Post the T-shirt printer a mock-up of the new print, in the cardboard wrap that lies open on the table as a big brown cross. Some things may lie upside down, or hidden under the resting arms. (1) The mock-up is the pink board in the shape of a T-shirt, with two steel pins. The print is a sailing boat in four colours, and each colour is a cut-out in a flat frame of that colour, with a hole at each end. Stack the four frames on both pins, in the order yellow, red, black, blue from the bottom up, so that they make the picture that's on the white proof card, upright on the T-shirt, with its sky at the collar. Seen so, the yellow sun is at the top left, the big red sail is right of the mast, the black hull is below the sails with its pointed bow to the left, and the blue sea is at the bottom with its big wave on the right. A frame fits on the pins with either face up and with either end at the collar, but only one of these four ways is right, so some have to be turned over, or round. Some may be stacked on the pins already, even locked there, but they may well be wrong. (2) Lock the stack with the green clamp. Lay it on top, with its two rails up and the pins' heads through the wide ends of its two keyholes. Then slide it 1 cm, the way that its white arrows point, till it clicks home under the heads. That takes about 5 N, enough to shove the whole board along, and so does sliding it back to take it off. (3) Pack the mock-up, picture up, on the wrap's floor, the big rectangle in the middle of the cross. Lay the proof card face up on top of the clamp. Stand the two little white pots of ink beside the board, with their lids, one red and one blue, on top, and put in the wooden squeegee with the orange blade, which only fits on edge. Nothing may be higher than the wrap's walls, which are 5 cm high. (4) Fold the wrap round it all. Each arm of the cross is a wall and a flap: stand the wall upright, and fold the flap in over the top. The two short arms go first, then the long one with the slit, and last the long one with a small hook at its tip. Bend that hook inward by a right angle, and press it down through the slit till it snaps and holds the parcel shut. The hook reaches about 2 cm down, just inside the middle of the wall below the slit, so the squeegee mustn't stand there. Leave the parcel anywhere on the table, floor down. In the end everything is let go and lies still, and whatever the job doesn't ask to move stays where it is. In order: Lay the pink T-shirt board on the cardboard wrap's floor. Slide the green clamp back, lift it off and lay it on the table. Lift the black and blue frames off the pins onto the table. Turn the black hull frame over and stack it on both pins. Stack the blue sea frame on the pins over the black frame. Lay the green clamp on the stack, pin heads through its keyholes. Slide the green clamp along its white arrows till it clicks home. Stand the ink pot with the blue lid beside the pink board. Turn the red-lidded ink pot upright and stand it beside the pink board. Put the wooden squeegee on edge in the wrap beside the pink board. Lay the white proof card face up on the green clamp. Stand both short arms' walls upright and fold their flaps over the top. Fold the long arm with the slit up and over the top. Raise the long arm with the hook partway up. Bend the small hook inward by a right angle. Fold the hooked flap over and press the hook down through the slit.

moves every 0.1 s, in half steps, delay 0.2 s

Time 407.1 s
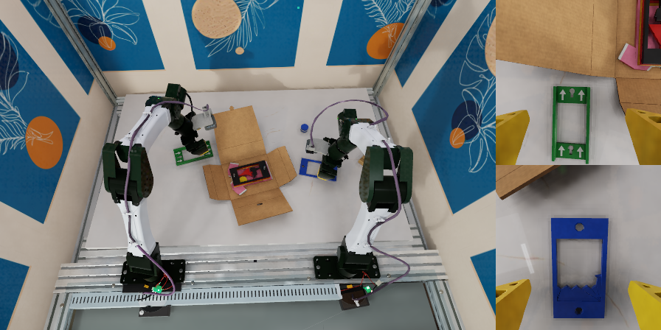C560 R562729381467594508523500597091 L453714401538591517532504405092

L426518499487504513500
L450526488488504512500
L475528482491506508500
L486534481491506508500
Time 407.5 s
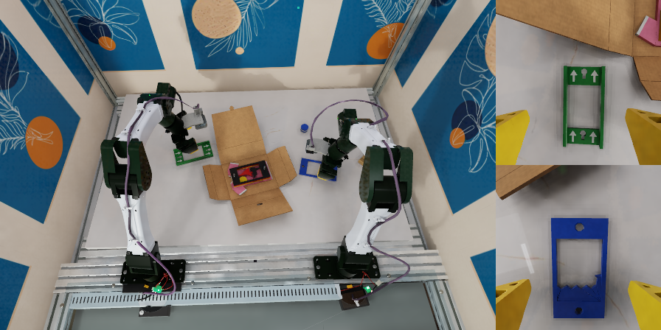C560 R562729381467594508523500597091 L443718404535592515532503405092

L487540482491504505500
L486540485493504507500
L488532491494502506500
L487526494497502507500
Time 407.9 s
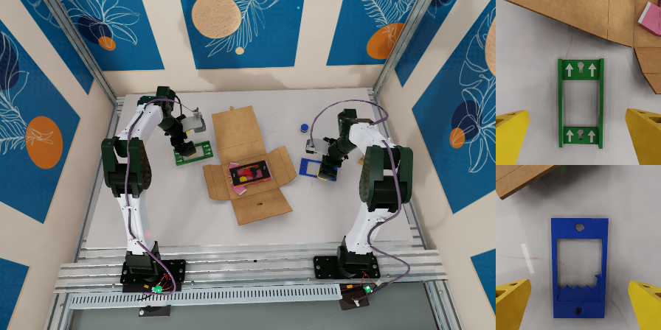C560 R562729381467594508523500597091 L443723402535593511530500405092

L489524493497502507500
L486526490496502505500
L488526491496502505500
L488520491496502505500
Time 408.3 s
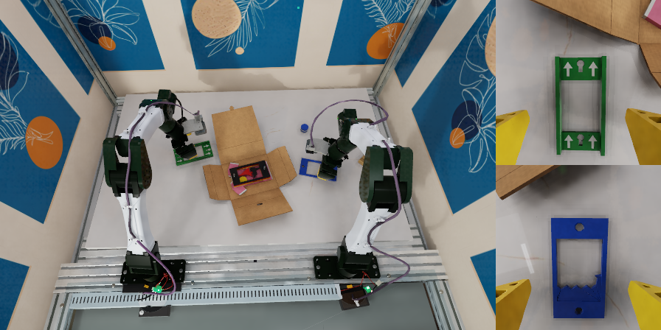C560 R562729381467594508523500597091 L443725403535593512530501405092

L488514491496502505500
L486508490496502505500
L486508490494502506500
L487508487494502506500
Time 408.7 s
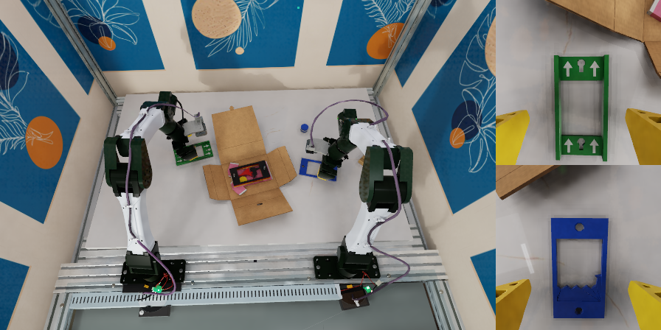C560 R562729381467594508523500597091 L443727403535593512530501405092

L488506488496502505500
L489504490
L492502491
L496500493
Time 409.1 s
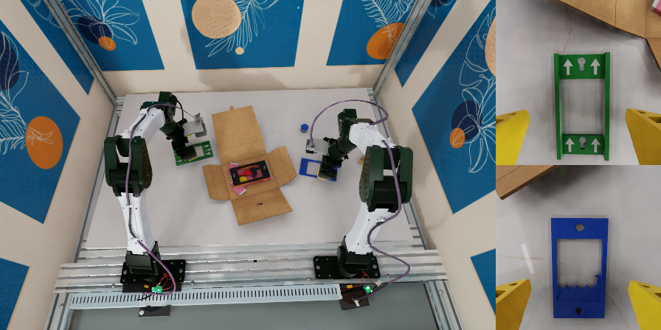C560 R562729381467594508523500597091 L442728403533594512529502404092

L499500491
L500500493
L500500493
L501500494
